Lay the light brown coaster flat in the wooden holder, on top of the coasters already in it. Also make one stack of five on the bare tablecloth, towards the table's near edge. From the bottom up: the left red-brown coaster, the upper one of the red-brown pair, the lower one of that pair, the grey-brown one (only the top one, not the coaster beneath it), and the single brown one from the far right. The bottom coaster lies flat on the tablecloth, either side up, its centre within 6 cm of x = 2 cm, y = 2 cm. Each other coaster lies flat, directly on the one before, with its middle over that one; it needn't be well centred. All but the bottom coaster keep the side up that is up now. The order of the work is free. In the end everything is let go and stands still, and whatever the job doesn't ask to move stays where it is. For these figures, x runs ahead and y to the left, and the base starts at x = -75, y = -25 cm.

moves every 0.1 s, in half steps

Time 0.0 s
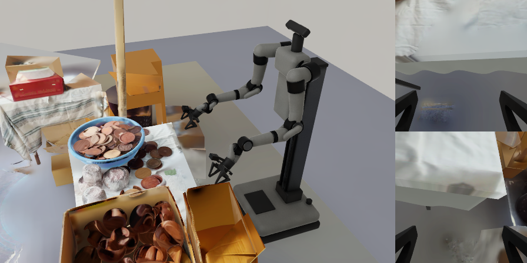C534 R478805721427568493470477593089e592749744 L521801582433565463469521593089e629749632

R515498486 L519510506 B500500499
R534502474 L539514509
R542502463 L556526515
R549512460 L563532515
R549508461499496496500e540518482 L563526513501498496500
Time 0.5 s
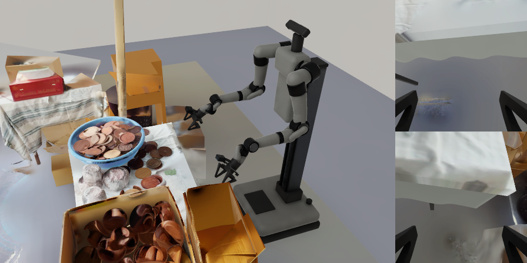C534 R484803715426567493470477593089e597751743 L531806587433566464470520593089e638752634

R546504465497492495500e539516485 L562522510503498491500e546512520
R547508459494490494500 L562524510504498489500e540510520
R547508461496488492500 L561528514506500487500
R547506461498488493500 L561530518507502485500
R545506467497490495500 L563526513506500487500
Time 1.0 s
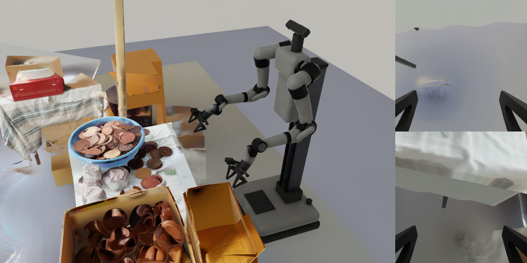C534 R493801705428568485462481591089e604754742 L546813590441574467471519594089e648754638

R547508465497490495500 L561524514506500489500
R550510464498488493500 L561528518508500488500
R549506466498488493500e530506498 L561528518509500486500
R547506467498488493500e530506498 L560526516506500487500
R548508463498490493500 L558524515506502487500
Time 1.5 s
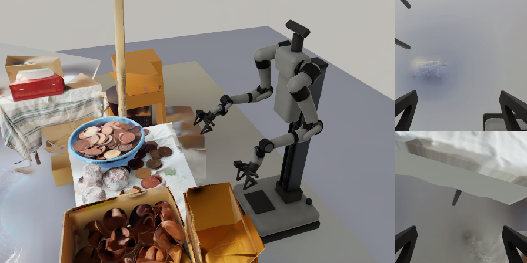C534 R502800697432569477454484587089e609755743 L561821595450582472472515595089e658754640

R550506458496490494500 L561526518508502488500
R546502465497490495500 L560526516506500487500
R547506467497490495500 L561528518506500487500
R547506467497488495500 L561526518508500488500
R547506467498488493500 L560524516508500488500
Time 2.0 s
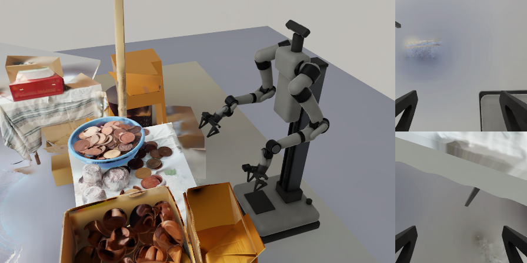C534 R511799687435569468447488584089e613755744 L577828600459589478474512596089e666752641

R547504467498488493500 L559524518506502487500
R546502465497488495500 L559526518506502487500
R547506465497488495500 L560526516508500488500
R549508466500490494500 L560526516508500488500
R549506466500490494500 L559524518506500487500
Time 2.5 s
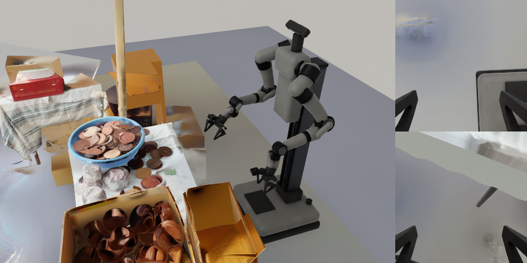C534 R521798678440570460439492579089e616755745 L592836605469594484475508597089e673751643

R547502465497490495500 L559526520507500485500
R544502470499490496500 L557524519508502488500
R546504471499490496500 L558526515508502488500
R546504469499490496500 L563528515506500487500
R546504469499490496500 L564530517509500486500
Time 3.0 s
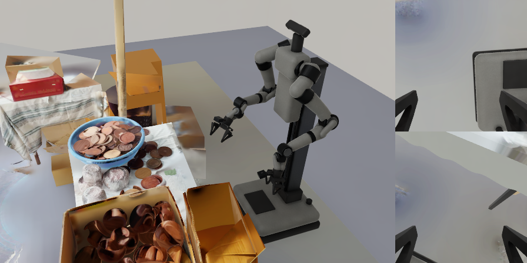C534 R530797668446570453432496573089e618755745 L606842610479597491476504597089e678749644

R546504469499490496500 L568530518509500486500
R544504470499490496500 L564528515507500485500
R541508467499490496500 L564528517507500485500
R539508465499490496500 L564528517509500486500
R527512465499494497500 L559528518505500491500
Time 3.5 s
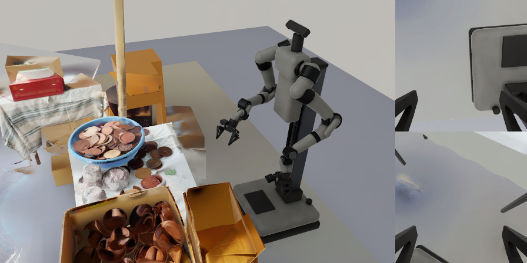C534 R539797660452570447426500567089e619755745 L622850615490599498477500597089e682747644

R515518469 L551522513
R505514472 L539518509e517488493
R503504480 L522508499e509490486
R498504487 L519506494
R496508488 L515508501
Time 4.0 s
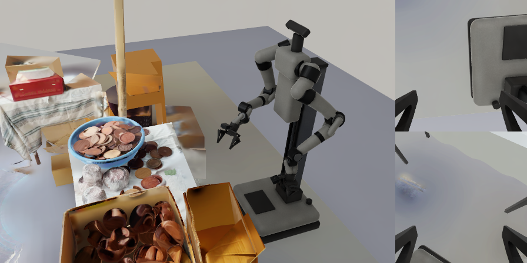C534 R539800655453570447426500567089e618755741 L629853617490600499476499597089e685745644

R496510488 L521510501
R497508489 L519508500
R497506491 L513504498
R497506491 L514504496
R497508491 L516506497e505494485
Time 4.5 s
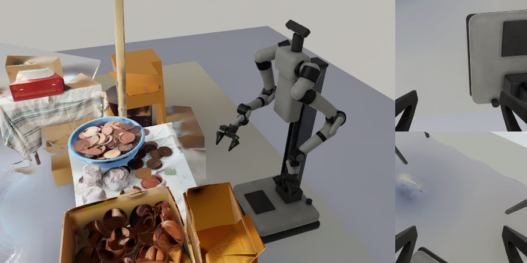C534 R538802653453570447426500567089e616755739 L633855619491600499476499597089e687744645

R498508493 L514506496e504492482
R499504496 L508502496
hold
Re509502492
R505502497e509502492 L497500495
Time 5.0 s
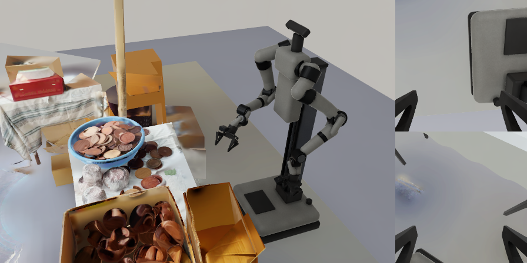C534 R537802652452570447426499567089e616756738 L635856619491600499476499597089e687743643

R508502496 L497500495
R506504500
R504504501
R504502501
hold
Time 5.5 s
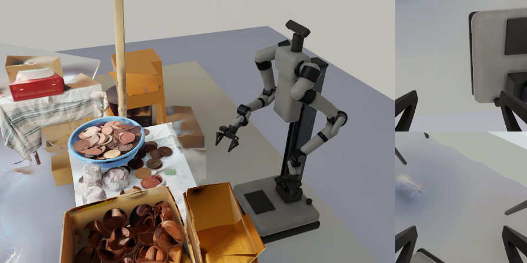C534 R538802652452570447426500567089e616756737 L635856618491600498476500597089e687743643

hold
hold
B505503500
B509505500
B513507500
B516509500
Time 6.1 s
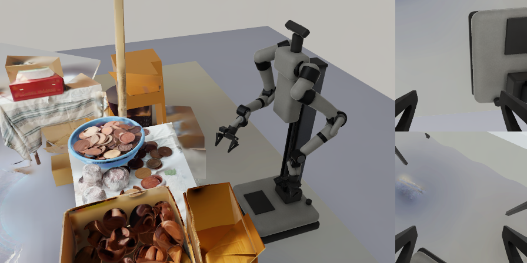C534 R537802650453570447426500567089e615756736 L634856617491600498476500597089e686743642

B517510500
B517510500
B517510500
B517510500
B518510500
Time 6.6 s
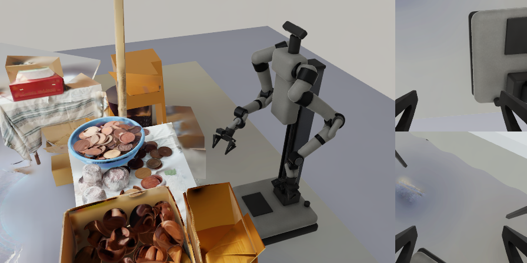C534 R532802646452570447426500567089e611756731 L629856612491600498476500597089e682743637

B518510500
B518510500
B517510500
B517509500
B517509500
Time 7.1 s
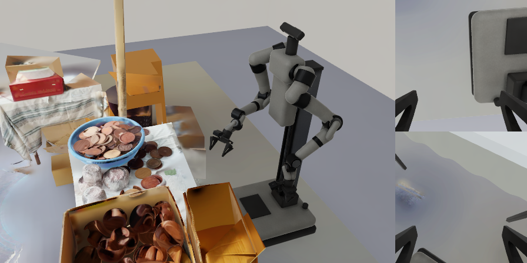C534 R528802641452570447426500567089e607756726 L625856608491600498476500597089e677743632

B517509500
B517510500
B517510500
B517510500
B517510500
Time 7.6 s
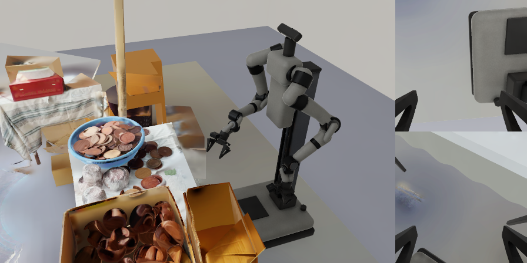C534 R524802636452570447426500567089e603756722 L621856603491600498476500597089e673743628

B517510500
B518510500
B518510500
B518510500
B517509500
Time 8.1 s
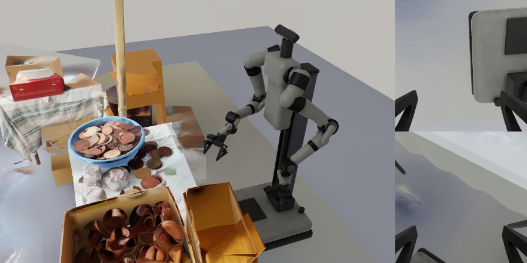C534 R519802632452570447426500567089e598756717 L616856598491600498476500597089e669743623

B517509500
B517509500
B517510500
B517510500
B517510500
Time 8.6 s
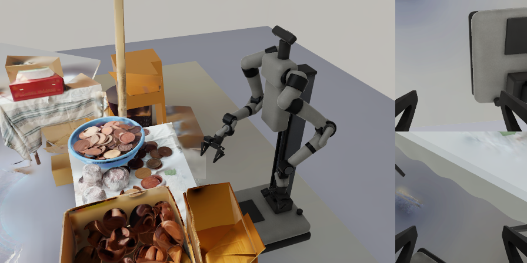C534 R515802627452570447426500567089e594756713 L612856594491600498476500597089e665743618

B517510500
B517510500
B518510500
B518510500
B518510500
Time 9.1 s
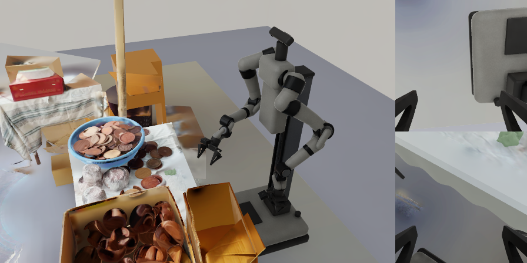C534 R511802622452570447426500567089e590756708 L608856589491600498476500597089e660743614

B517510500
B517510500
B517509500
B517509500
B517509500
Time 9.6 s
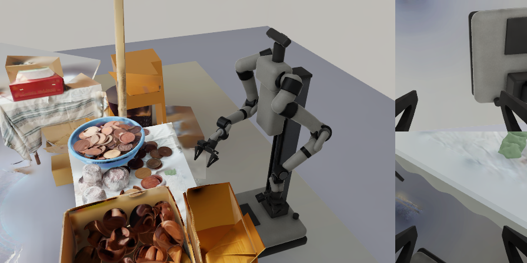C534 R506802618452570447426500567089e585756703 L603856584491600498476500597089e656743609

B517510500
B517510500
B517510500
B518510500
B518510500
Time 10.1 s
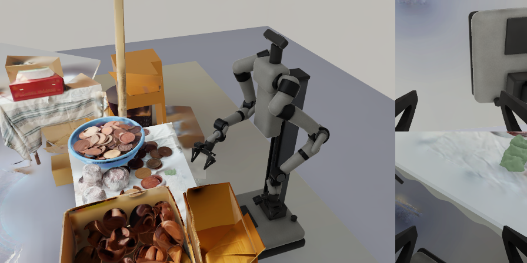C534 R502802613452570447426500567089e581756699 L599856580491600498476500597089e652743604

B518510500
B517510500
B517510500
B517510500
B517509500
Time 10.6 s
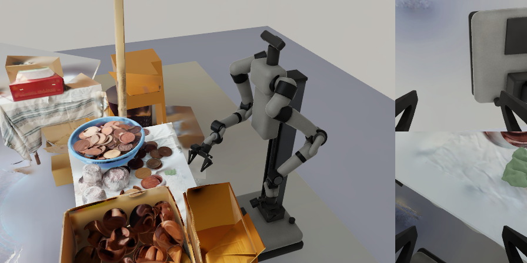C534 R498802608452570447426500567089e577756694 L595856575491600498476500597089e647743600

B517509500
B517509500
B517510500
B517510500
B517510500
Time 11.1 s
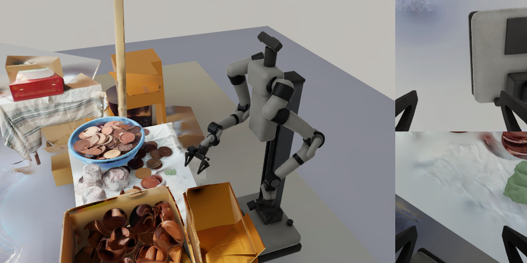C534 R493802604452570447426500567089e572756689 L591856571491600498476500597089e643743595

B518510500
B518510500
B518510500
B517510500
B517510500
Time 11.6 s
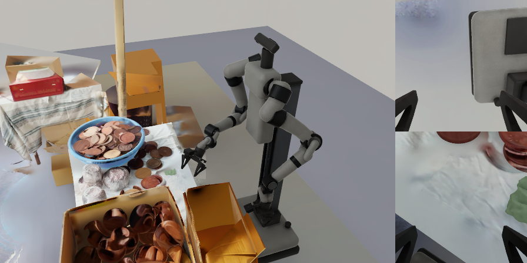C534 R489802599452570447426500567089e568756685 L586856566491600498476500597089e639743590

B517510500
B517509500
B517509500
B517509500
B517510500
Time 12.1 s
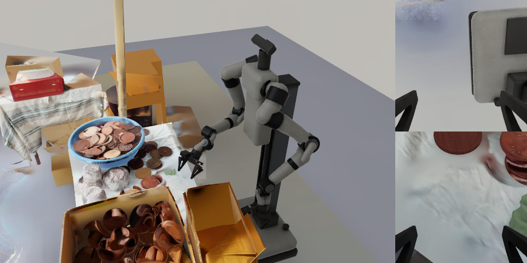C534 R485802595452570447426500567089e564756680 L582856561491600498476500597089e634743586

B517510500
B518510500
B518510500
B518510500
B517510500
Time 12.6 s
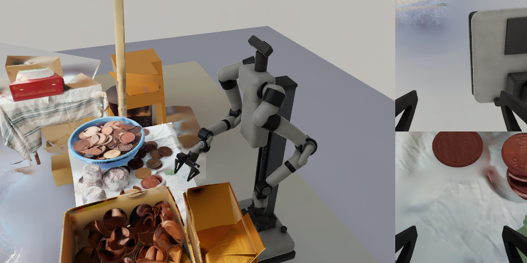C534 R480802590452570447426500567089e559756675 L578856556491600498476500597089e630743581

B517510500
B517510500
B517510500
B517509500
B517509500
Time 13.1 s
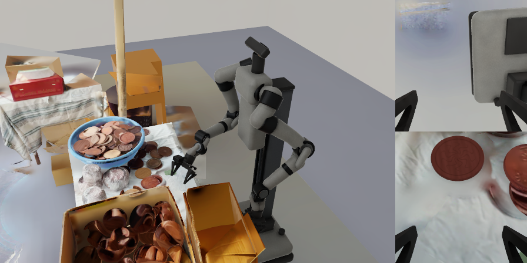C534 R476802585452570447426500567089e555756671 L573856552491600498476500597089e626743576

B517509500
B517510500
B517510500
B517510500
B518510500
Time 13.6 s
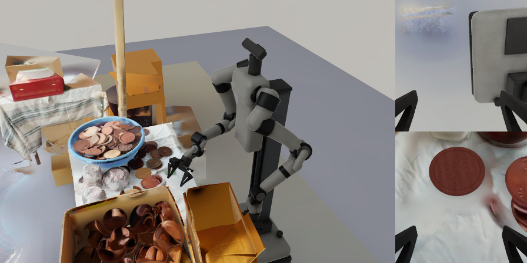C534 R472802581452570447426500567089e551756666 L569856547491600498476500597089e621743572

B518510500
B518510500
B517510500
B517510500
B517509500
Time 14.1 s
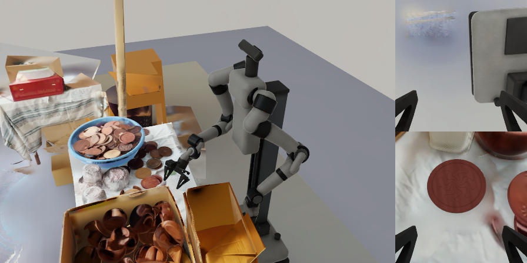C534 R467802576452570447426500567089e546756661 L565856542491600498476500597089e617743567

B517509500
B517509500
B517510500
B513508500
B509505500
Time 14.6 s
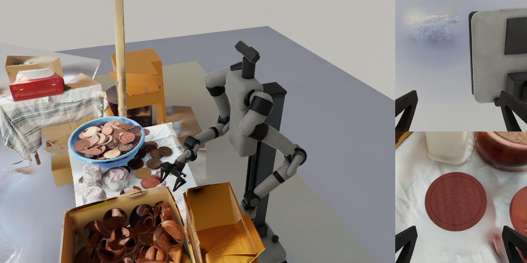C534 R463802572452570447426500567089e543756657 L561856538491600498476500597089e613743563

B505503500
hold
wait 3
R501506496
R500512494
R501514492
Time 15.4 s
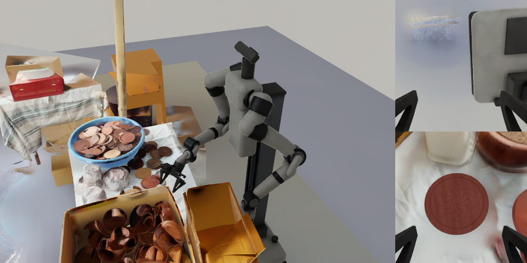C534 R463804571453571447425500567089e542756656 L560856538491600498476500597089e613743562

R498514493500498500500
R498512493
R498514493
R496510492
R493508489
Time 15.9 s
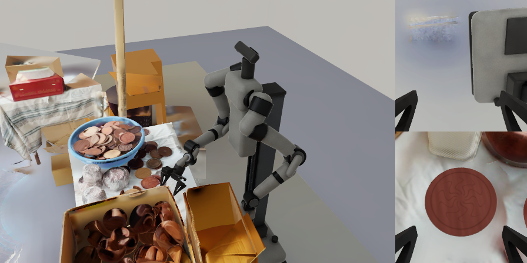C534 R464808569454571447425500566089e541756655 L560856538491600498476500597089e613743562

R491506489
R489504488
R487506489
R487506487
R489506488
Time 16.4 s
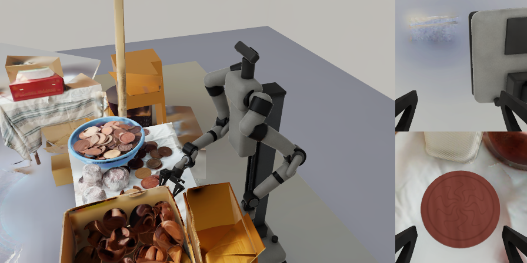C534 R462810567454571447425500566089e540756653 L560856538491600498476500597089e613743562

R490506486
R492504491
R500500500
R500500500
hold
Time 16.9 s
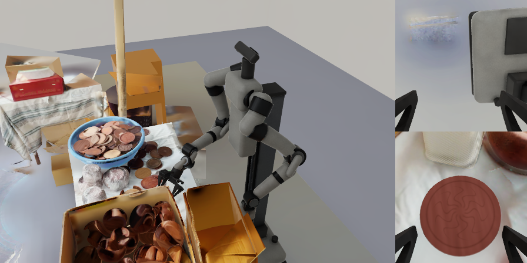C534 R461810566453570447425500566089e539756651 L560856538491600498476500597089e613743562

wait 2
R497500495
R492500491
R491500490
R489498488
R489500490
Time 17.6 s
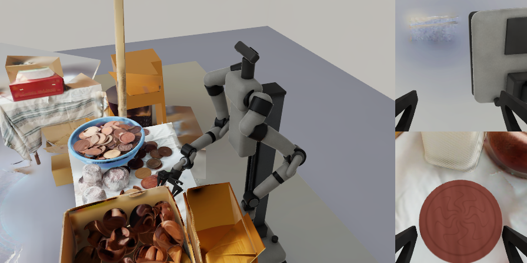C534 R460810565453571447425500566089e538755650 L560856538491600498476500597089e613743562

R491498490
R493498496
R497498497
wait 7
R500500500500500500495
R500500500500500500495
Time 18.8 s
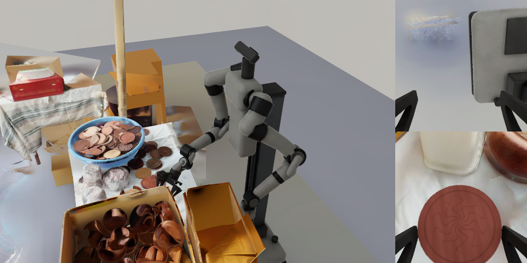C534 R459810564453571447425500566086e537755649 L560856538491600498476500597089e613743562

R500500500500500500492
R500500500500500500492
R500500500500500500495
R500500500500500500506
hold
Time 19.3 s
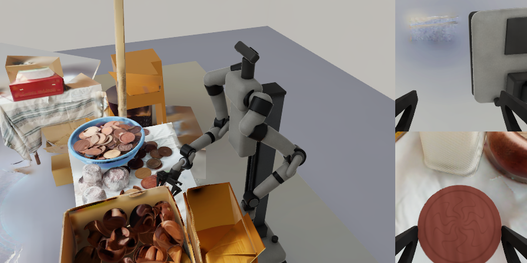C534 R459810564453571447425500566085e537755649 L560856538491600498476500597089e613743562

hold
R503486503
R504470508
R519458513500492500500
R539462517501482498500
R558480522501478498500
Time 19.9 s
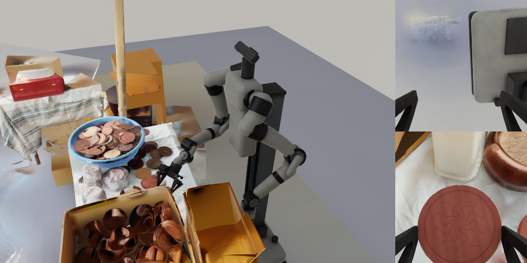C534 R461801566456569443421500561085e537755655 L560856538491600498476500597089e613743562

R561492525503478499500
R568502523503478497500
R575510523503478497500
R571518522501480496500
R563522519501482496500
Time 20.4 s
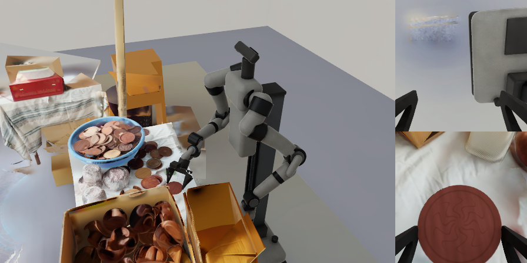C534 R475801572466570438412498547085e539753669 L560856538491600498476500597089e613743562

R547514511501486498500
R532516504501488498500
R523520501498490499500
R520522503498492499500
R519524506501494498500
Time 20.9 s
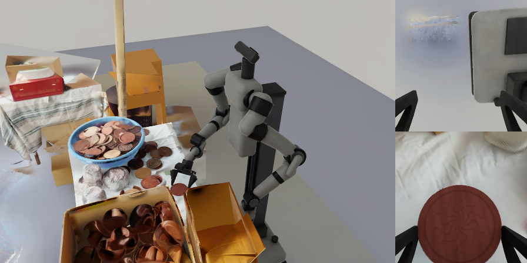C534 R480805572471569434408499539085e539752673 L560856538491600498476500597089e613743562

R515520505
R514516503501496498500
R512516502
R508518503
R506516502
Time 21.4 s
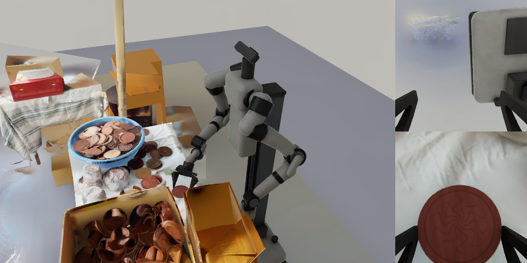C534 R482808573473570434407500537085e540752673 L560856538491600498476500597089e613743562

R506508502
R504504501
hold
R504502501
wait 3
R502500501500500500514
R502500501500500500505
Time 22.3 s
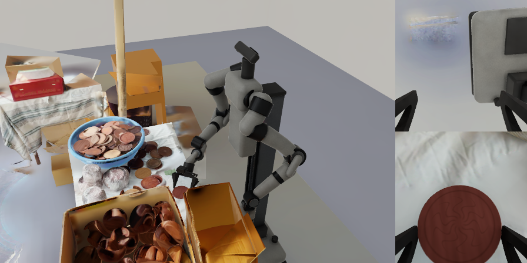C534 R482809573473570434407500537087e540752674 L560856538491600498476500597089e613743562

hold
hold
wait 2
R501488504
R502474507
R494464519
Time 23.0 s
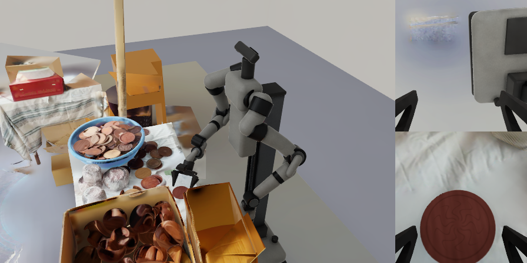C534 R482805573472569433407499537089e540751675 L560856538491600498476500597089e613743562

R485466533503504499500
R470476545503506499500
R460484550503506499500
R459492554503506497500
R458494549501508496500
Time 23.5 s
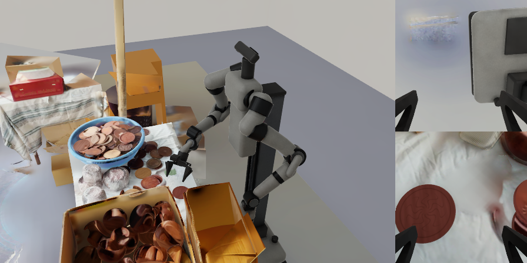C534 R472799584468569435409498542089e538749681 L560856538491600498476500597089e613743562

R458496549501508496500
R459496547501506496500e484486524
R459496547501506498500e479484525
R454494550502506501500
R446490549502508501500
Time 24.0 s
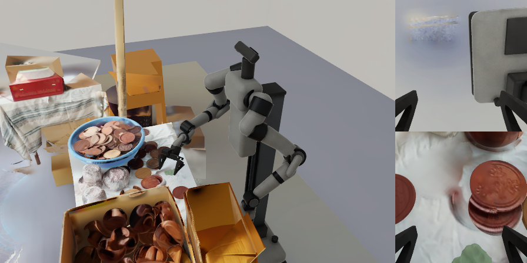C534 R460798597465570438413499549089e536747686 L560856538491600498476500597089e613743562

R453492541501506498500
R471496524
R472506514501504498500
R472512509
R466506508498504499500
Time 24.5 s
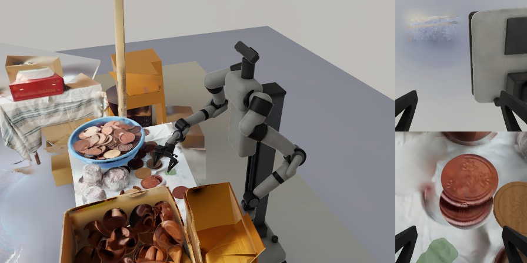C534 R452799603464571440414499551089e533746686 L560856538491600498476500597089e613743562

R470496502
R479502493e481498494
R487506487e482498492
R491504484
R493504483
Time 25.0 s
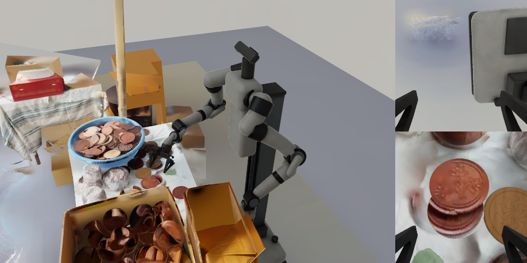C534 R448801602463571440415500552089e530746685 L560856538491600498476500597089e613743562

R490506486
R490506486
R492502487
R494498492
R497498495
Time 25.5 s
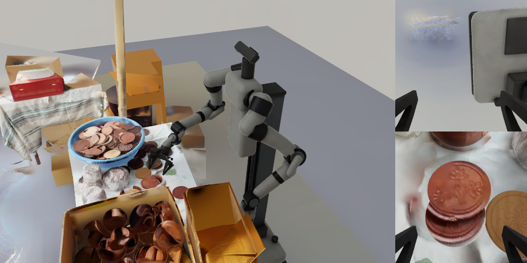C534 R447802600463571439415500552089e529746683 L560856538491600498476500597089e613743562

R497498495
R497498497
R499498497
R499498497
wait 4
R497502495
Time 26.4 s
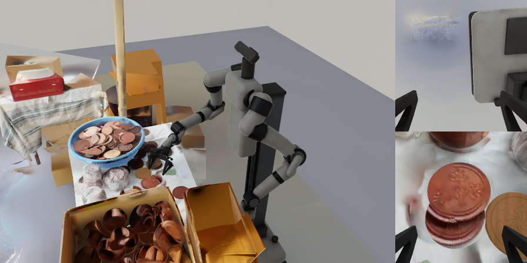C534 R447802600463570439415500552089e528747682 L560856538491600498476500597089e613743562

R495506490
R494506487
R493506489
R493506489
R493508489
